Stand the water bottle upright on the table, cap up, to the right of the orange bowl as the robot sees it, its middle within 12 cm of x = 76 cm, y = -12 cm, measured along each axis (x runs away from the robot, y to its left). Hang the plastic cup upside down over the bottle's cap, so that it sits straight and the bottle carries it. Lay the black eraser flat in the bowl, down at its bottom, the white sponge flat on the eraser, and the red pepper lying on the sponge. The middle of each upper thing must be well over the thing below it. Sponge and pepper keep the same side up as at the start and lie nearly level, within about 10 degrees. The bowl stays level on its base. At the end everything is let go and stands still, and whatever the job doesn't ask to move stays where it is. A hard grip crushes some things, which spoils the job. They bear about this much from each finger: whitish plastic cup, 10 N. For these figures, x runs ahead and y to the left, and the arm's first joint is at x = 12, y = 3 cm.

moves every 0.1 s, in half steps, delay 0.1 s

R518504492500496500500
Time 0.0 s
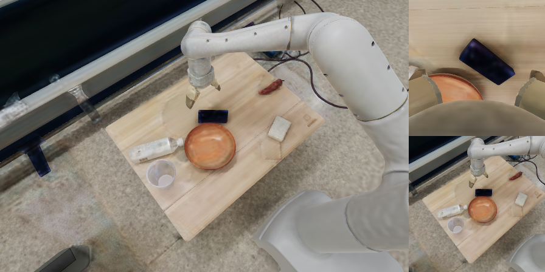C564 R497700389505599486579505561133e574597363

R534508486502492501500
R537510489503478503482
R530510495504466506482
R524516494504462506475
R519516497505464504484
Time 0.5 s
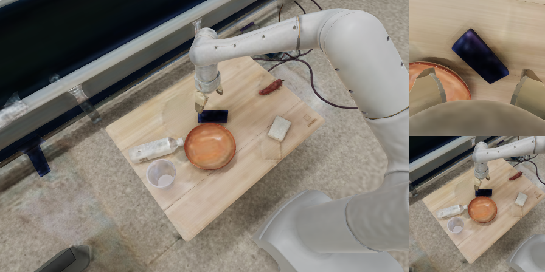C564 R504704386505599490563505577110e579595363

R510510497503480503491
R505510498503482503485
R506512500503476503486
R507512499503476503492
R504506500502488501500
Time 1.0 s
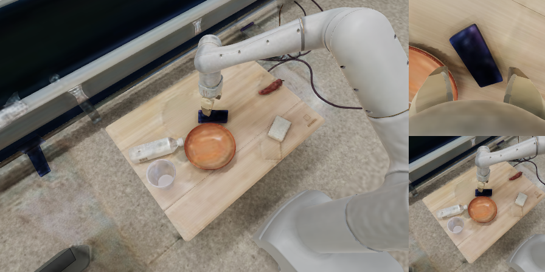C564 R506708386504600494545504589088e582594364

R503504499502490501485
R502506501501486503485
R503510499501484503491
R504510501502486501500
R503510499501486503500
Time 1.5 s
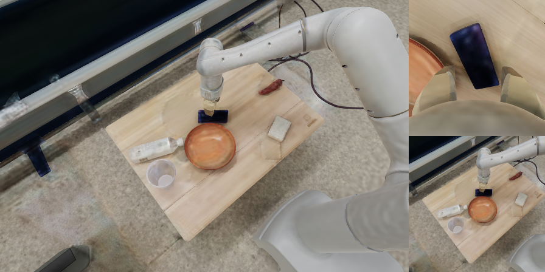C564 R507709386504600495534503594073e583594364

R501508498501490503500
R503504499
hold
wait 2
R502512501502488501500
R504524501503476503500
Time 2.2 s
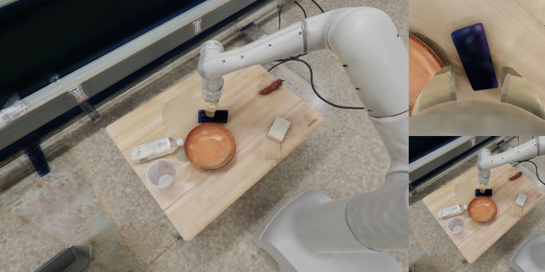C564 R507711386503600497527502596073e583594364

R504534500503470503500
R506536500503468503500
R504544500503474503500
R504552500502484501500
R507554494499492497500
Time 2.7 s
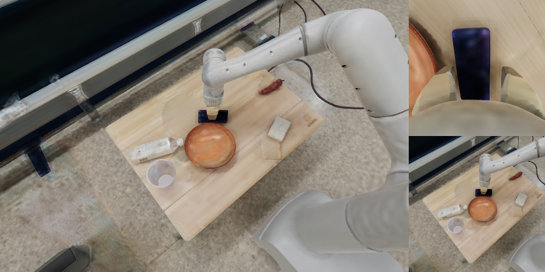C564 R507719387499600501503499600073e583597366

R506550490
R503530493498500499460
R505520493499500497460
R504512495499500497460
R501504498500500500460
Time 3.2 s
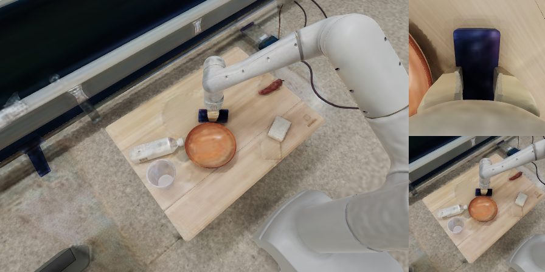C564 R508725386500600500502500600051e582600367

R503504499500500500460
R503504499500500500460
R503480499
R503454499
R497440501
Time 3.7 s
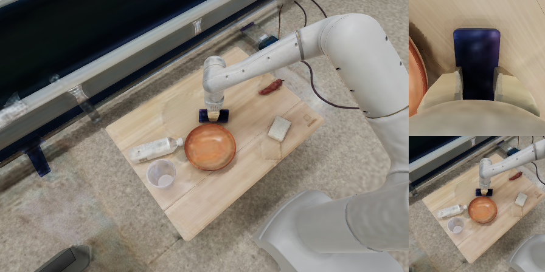C564 R508722385500600499502501600051e583599366

R497440503
R497464501
R499484504
R499496502
R500496500
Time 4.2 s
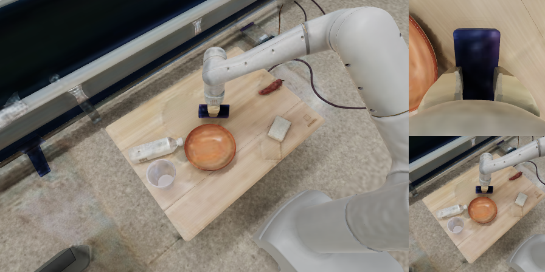C564 R508715385500600500502500600051e585594365

hold
R500496500
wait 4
R500480496500494500490
R498460488500488500490
R492462467500482500490
R490476444500476500490
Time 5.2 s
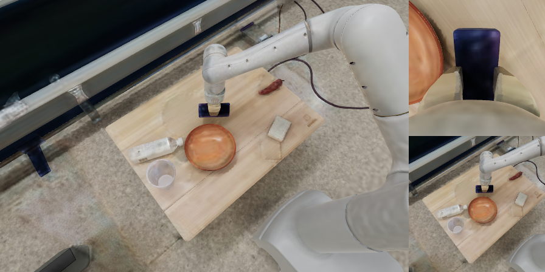C564 R508710383500600500496500600051e586592364

R489488431500470500490
R487492430502470501490
R487494430502470501490
R486496428500468500490
R485498429499468502490
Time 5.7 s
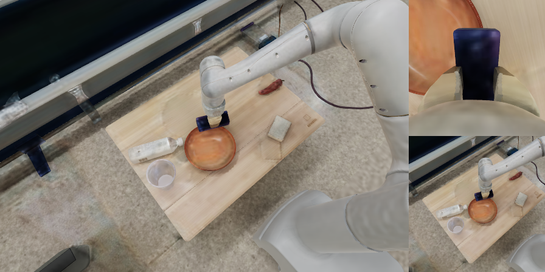C564 R506708367501600500471500596051e585587361

R485500429499468502490
R487502430500472500490
R487506430502476501490
R490504455502484501490
R494518472500492500490
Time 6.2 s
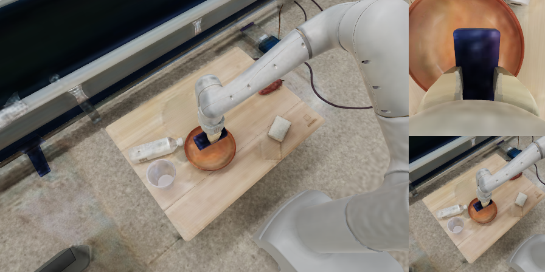C564 R504709349500600500448500586051e581586358

R496532479
R496534477
R497530486
R499530493
R501528496
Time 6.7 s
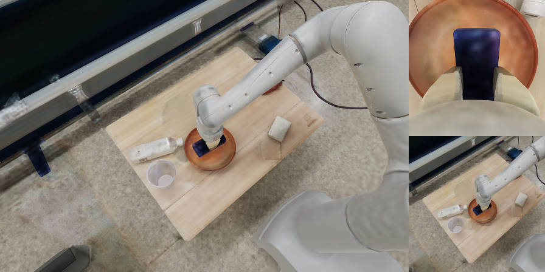C564 R503715346500600500447500585051e577588358

R502524501
R500518500
R500516500
R500514500
R500516500
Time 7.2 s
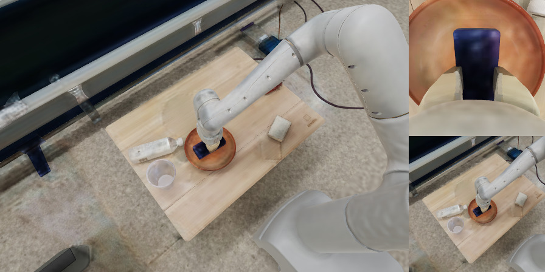C564 R503719346500600500447500585051e576590359

R500516500
R500514500
R500510500500500500526
R500506500500500500526
R500504500500500500523
